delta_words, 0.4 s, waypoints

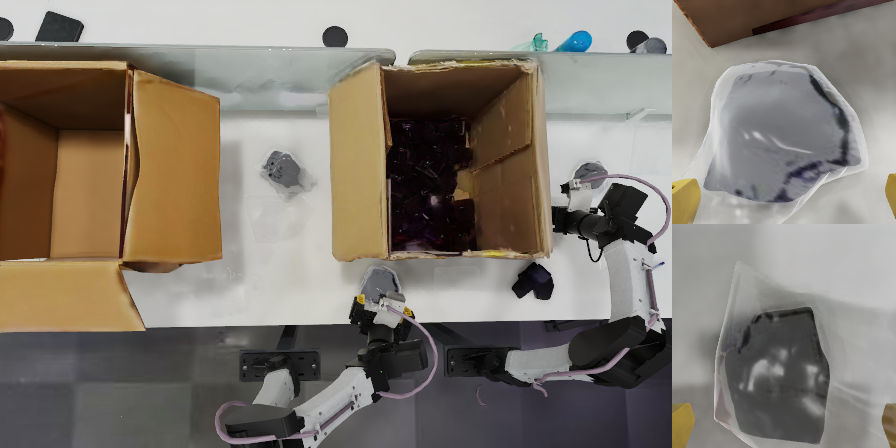R 616 925 97, 1 96 29, 100 -1 0, 94. L 163 934 -131, 17 78 61, 97 -2 -25, 94. Camera 984, 5 100 8, 100 -5 0

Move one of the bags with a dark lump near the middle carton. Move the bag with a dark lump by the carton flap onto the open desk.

R left 5 down 51 away 9 tipnear 1 L right 7 down 39 away 34 tipleft 2
